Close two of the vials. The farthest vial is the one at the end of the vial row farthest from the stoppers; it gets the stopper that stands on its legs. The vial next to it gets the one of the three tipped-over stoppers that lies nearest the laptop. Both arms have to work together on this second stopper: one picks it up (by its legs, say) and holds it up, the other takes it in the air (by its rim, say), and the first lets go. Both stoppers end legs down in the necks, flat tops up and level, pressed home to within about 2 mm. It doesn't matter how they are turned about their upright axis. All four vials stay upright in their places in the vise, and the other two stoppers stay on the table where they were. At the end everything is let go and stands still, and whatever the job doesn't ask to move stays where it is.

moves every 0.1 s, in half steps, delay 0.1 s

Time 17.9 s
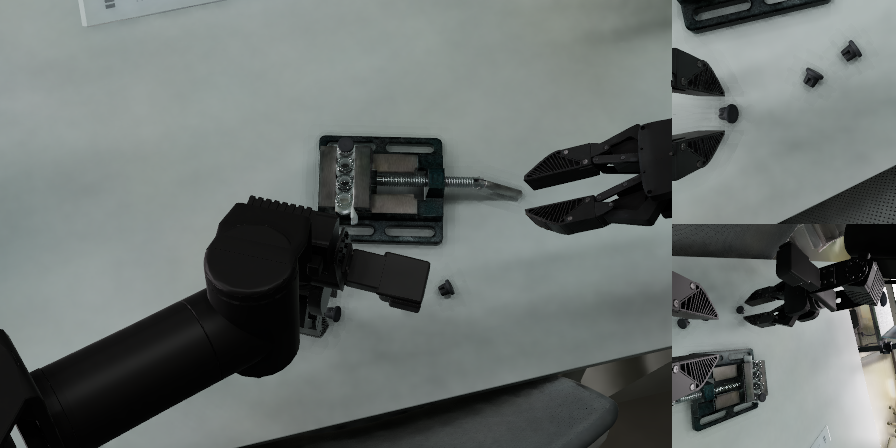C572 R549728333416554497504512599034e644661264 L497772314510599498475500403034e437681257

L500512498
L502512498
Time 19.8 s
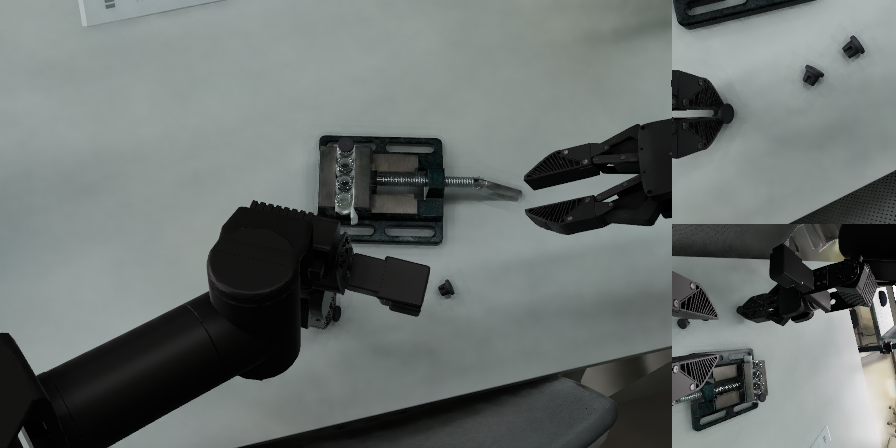C572 R549729333416554497504512599034e644661264 L498774314510599498475500403008e438682256

L500500500500500500493
L500488500
L500476500
R487500493 L504456503501498496493
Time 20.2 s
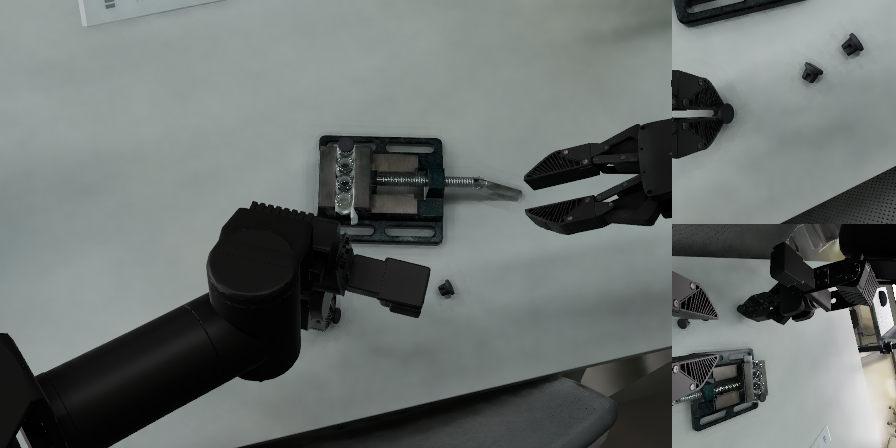C572 R549729333416554497504512599034e644661264 L498773313510599497475500403008e438681256

R476500487 L505442505501496494493
R455498477 L511446508501492486493
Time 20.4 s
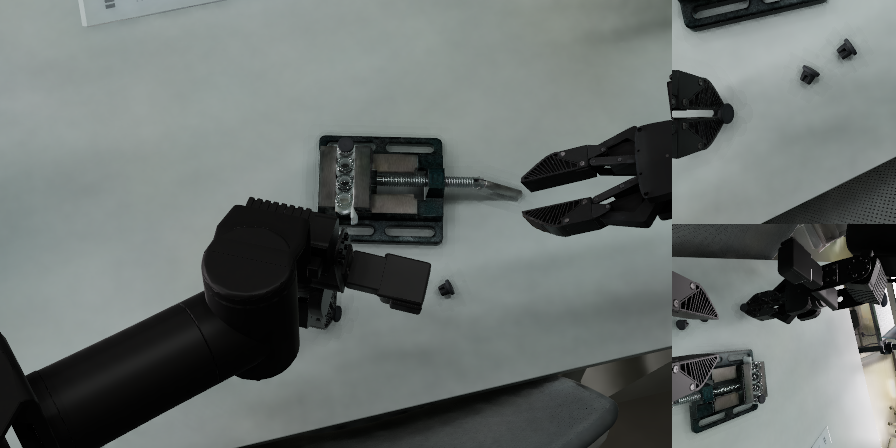C572 R548729332416555497504512599034e643661264 L498768313511599497476500403008e436680256

R441498468 L515456507502488480493
R450496472 L509474506501490484493
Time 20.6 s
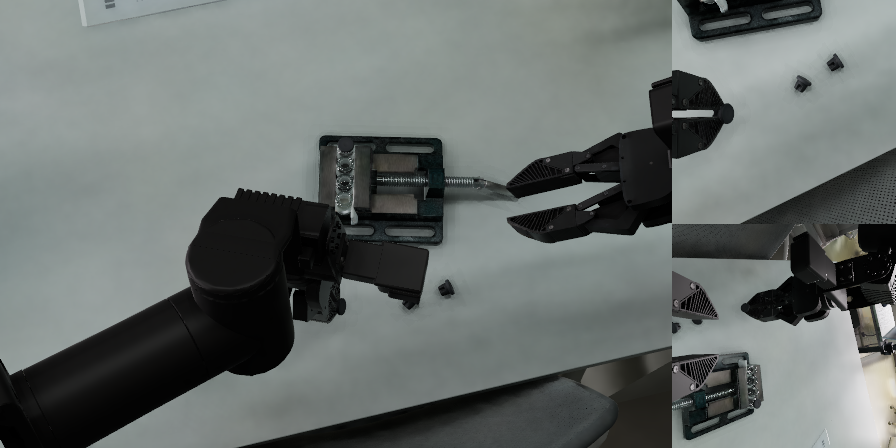C572 R541729329416555497505512599034e643662264 L499762314519598498481502402008e433679255

R452496473500498500500 L514480503499492482493
R444498473 L518478503500488478493
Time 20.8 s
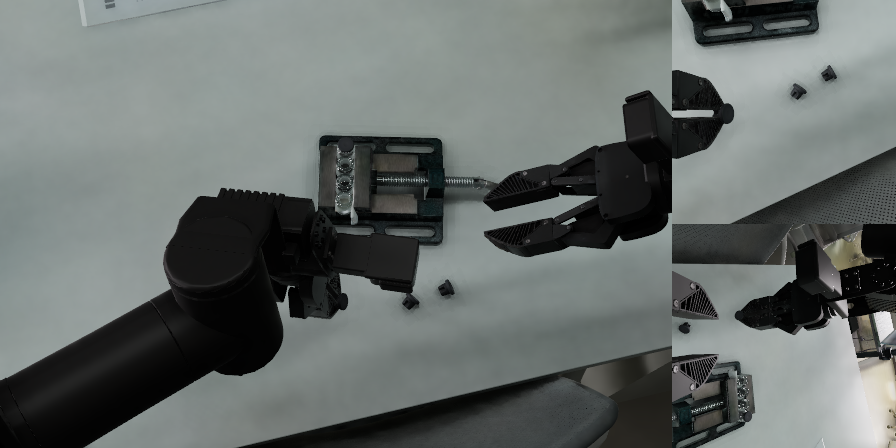C572 R538729327417555497504512599034e643662264 L500761314523597498483502401008e432680253

R442494471 L511480504500488480493
R444496471 L516478503500488478493
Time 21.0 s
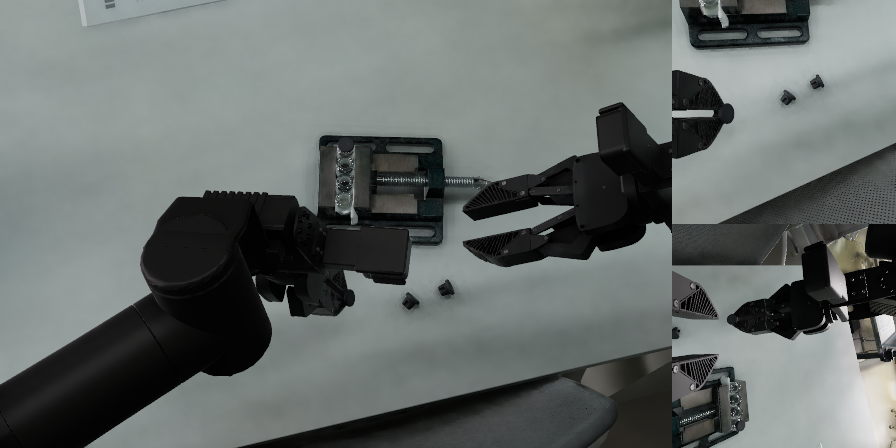C572 R532729324417555497504512599034e642663265 L502759314531595499487503401008e430681251

R441498470500500498500 L517474505501484474493
R450498472 L511480504500488480493
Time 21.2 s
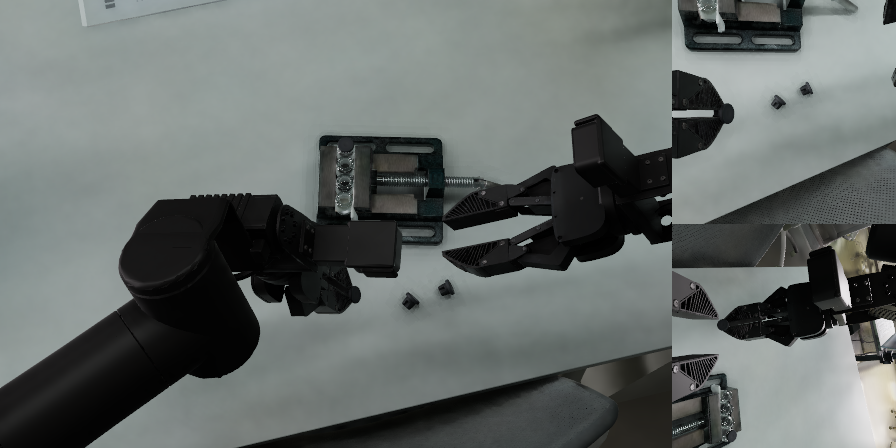C572 R525729320417556497505512599034e640665267 L504755315541591502494504400008e428683248

R461504480 L514478503500488478493
R466516487 L520474504499484473493
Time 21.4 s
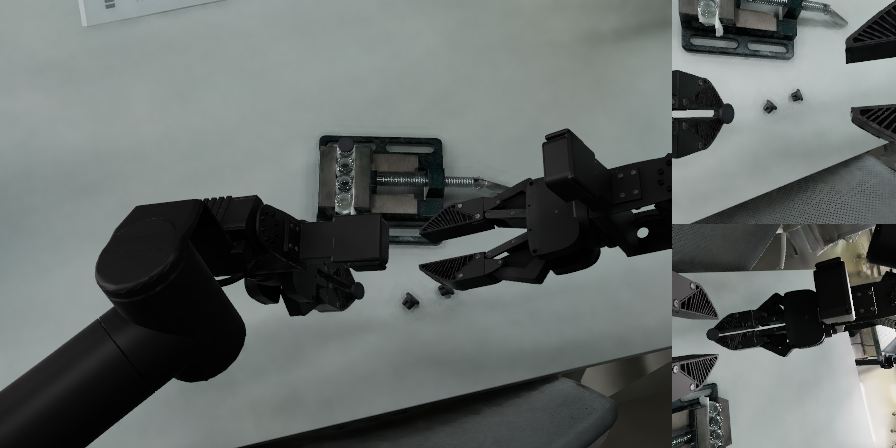C572 R522729319417556497504512599034e639666267 L505754315546589502497504400008e427684246

R476512489e487524502 L509482504499488482493
R489510494e493520497 L511482504501490482493
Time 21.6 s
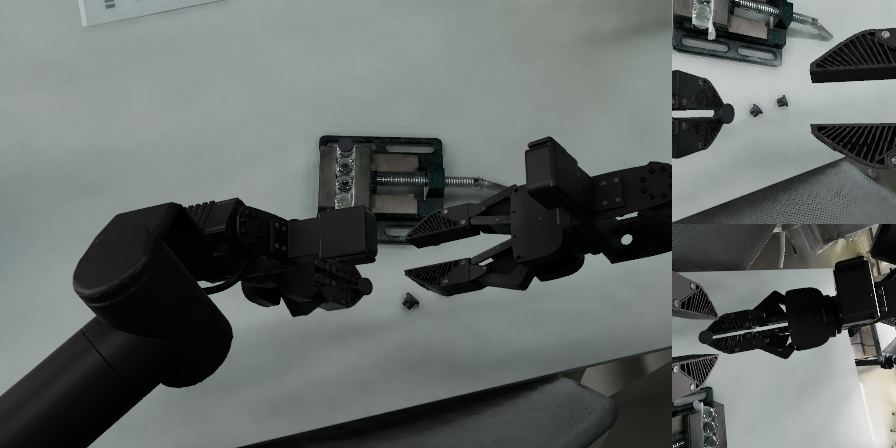C572 R519730318417556497504512599034e638668268 L506752315553585505503504400008e426686243

R494510499 L518476503500488478493
R496510499 L512482502499488482493
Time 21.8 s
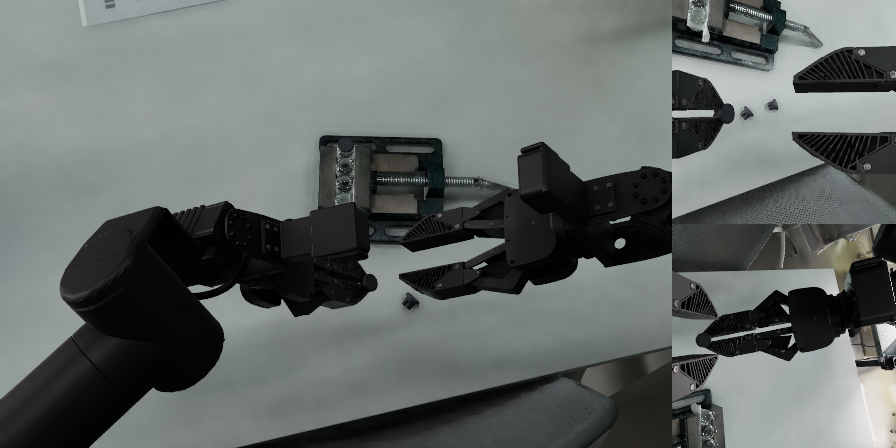C572 R518731317417556497504512599034e637670268 L508750315559581507507504400008e425687241

R500506502 L509484504499490484493
L510486502501492484493
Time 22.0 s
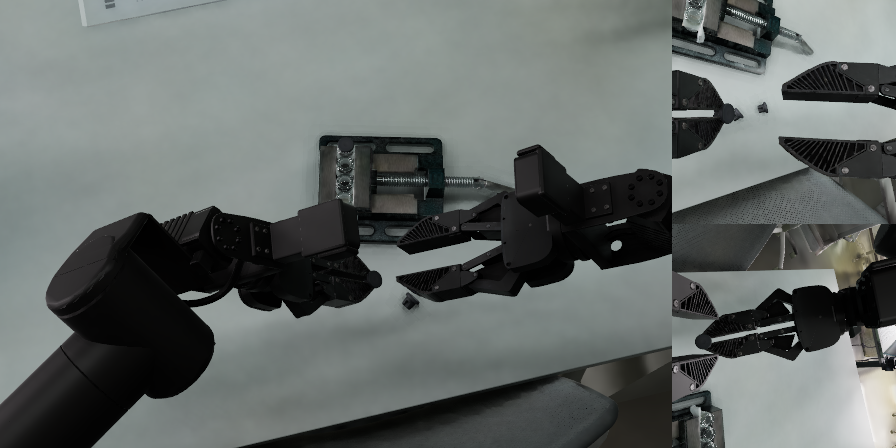C572 R517732317417556497504512599034e637671268 L510748315565576509512502401008e425689238

L507486503501492486493
L508488502498492487493
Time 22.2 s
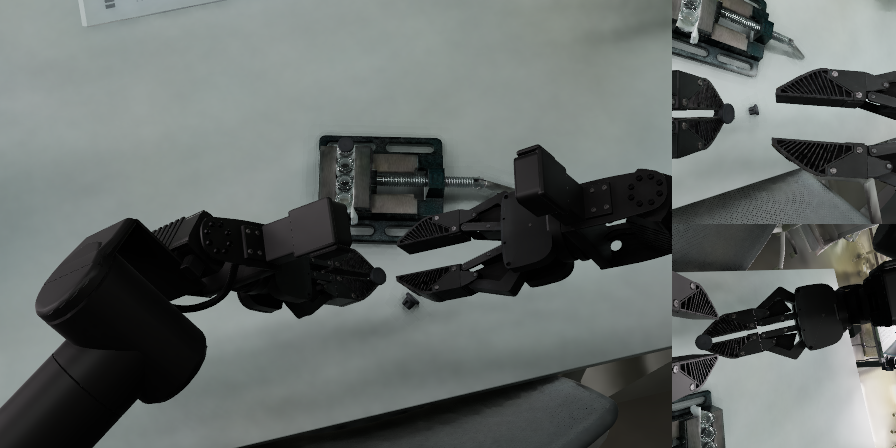C572 R517732317417556497504512599034e637671268 L510747316567573511514502401008e424690237

L506490503500496492493
L504492503502496492493
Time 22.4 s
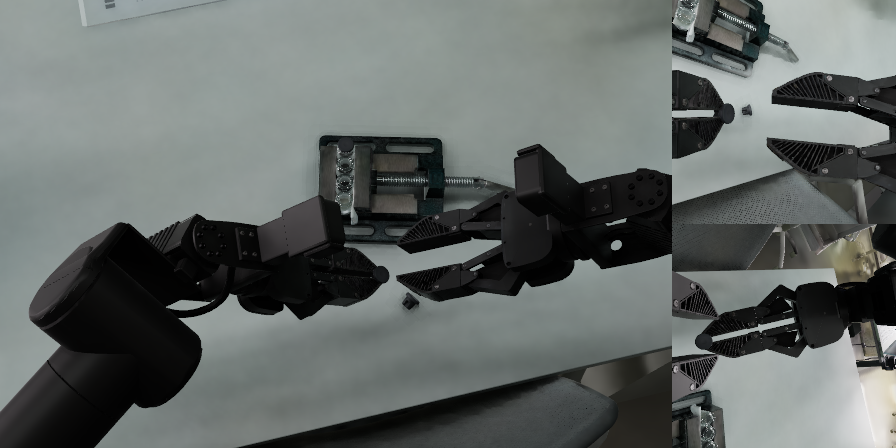C572 R517732317417556497504512599034e637671268 L511745316570571512516501401008e424691235

L506488503502494490493
L502494500499496494493
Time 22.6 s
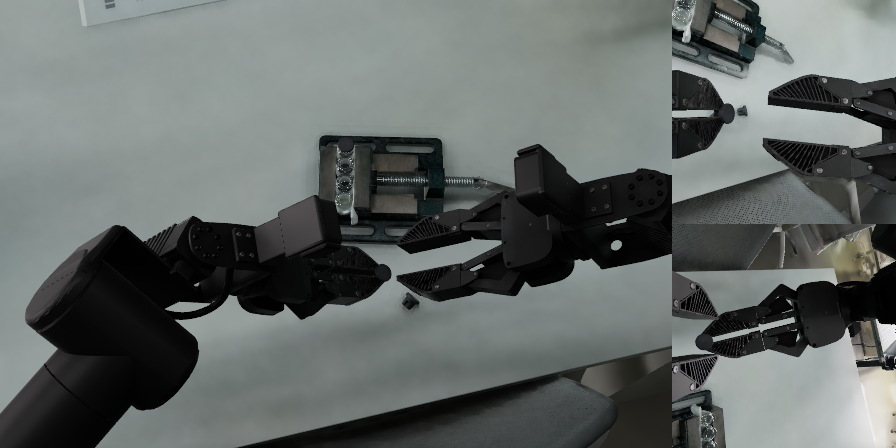C572 R518732317417556497504512599034e637671268 L512745316572568513518501402008e424691234

hold
hold
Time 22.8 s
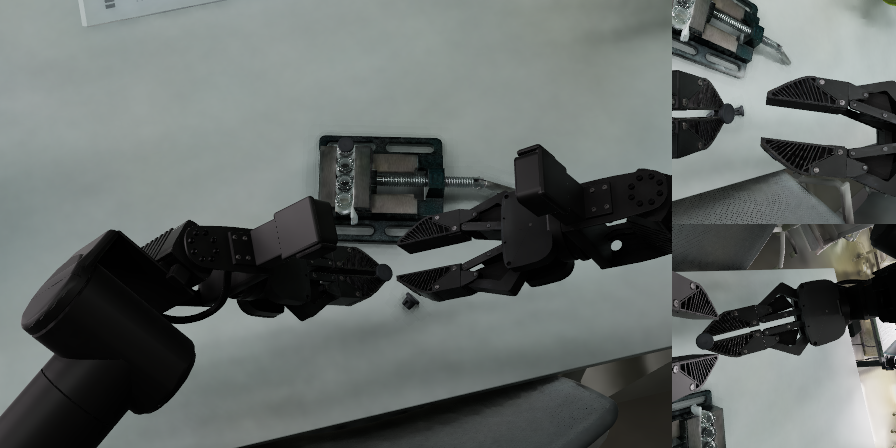C572 R518732317417556497504512599034e637671268 L512744316573567514519500402008e424692233

hold
R496504499
R494508499
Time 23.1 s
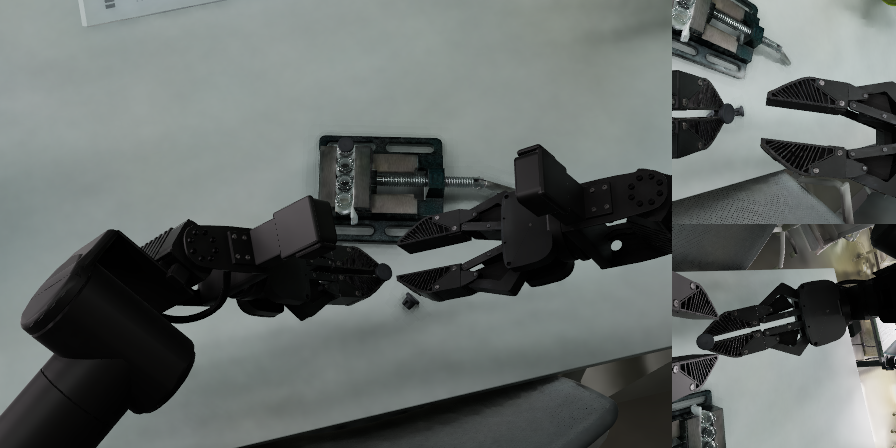C572 R517732317417556497504512599034e636671268 L512744316573567514519500402008e424692233

R488514498
R484518499
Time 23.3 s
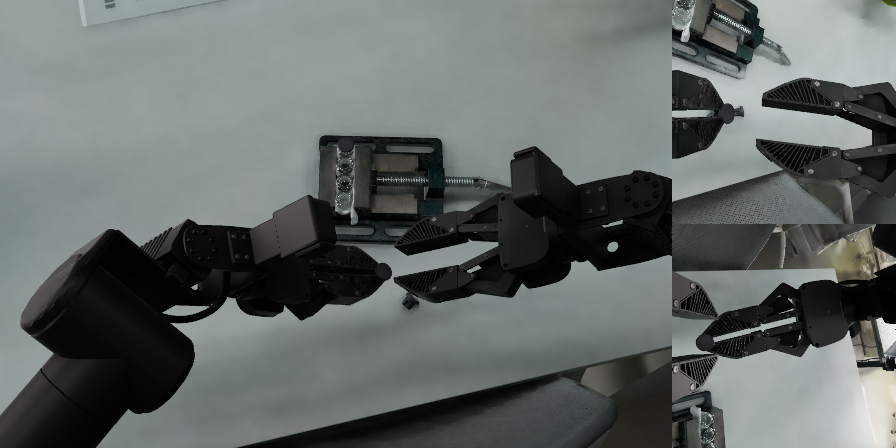C572 R516734317417556497504512599034e636672268 L512744316573567514519500402008e424692233

R488514498
R490512498
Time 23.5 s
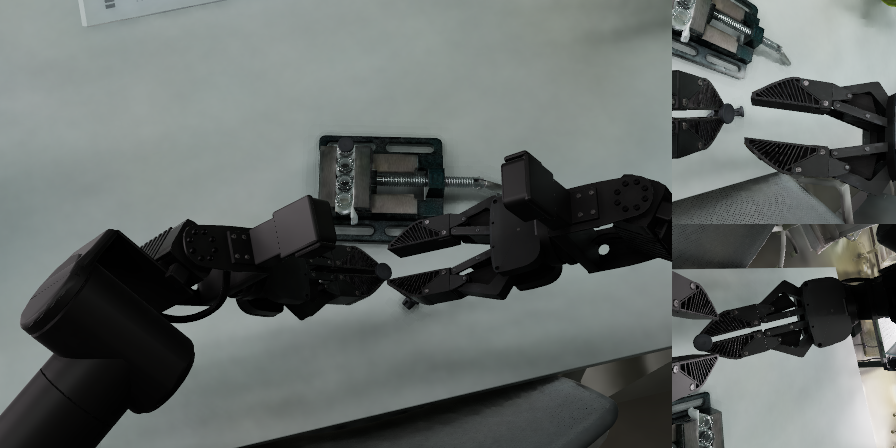C572 R515735317417556497504512599034e635673269 L512744316573567514519500402008e424692233

R492512500
R490512498
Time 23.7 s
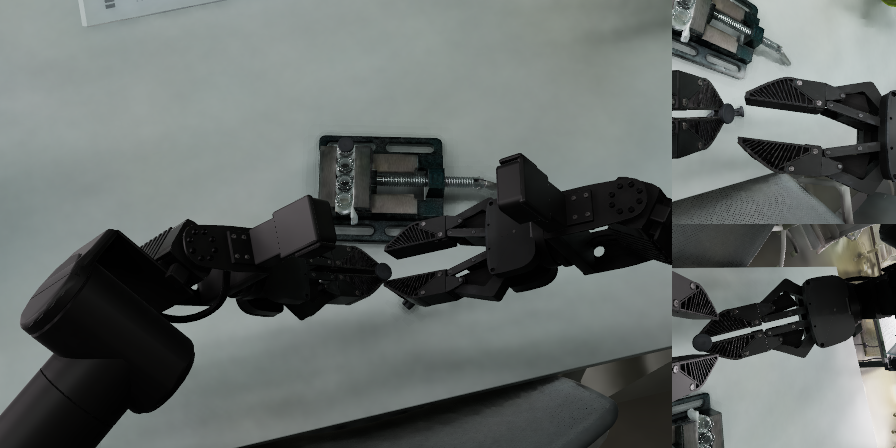C572 R514736317417556497504512599034e634674269 L512744316573567514519500402008e424692233

R494508499
R494508499
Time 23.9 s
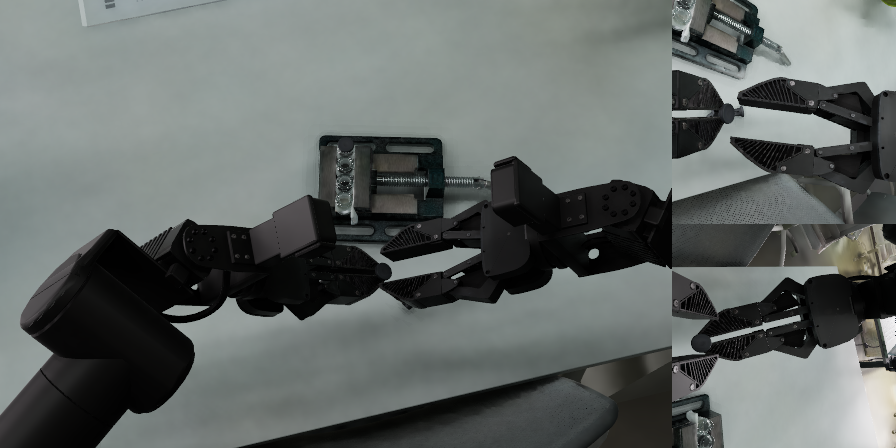C572 R513737316417556497504512599034e633675269 L512744316573567514519500402008e424692233

R494512501
R496510499
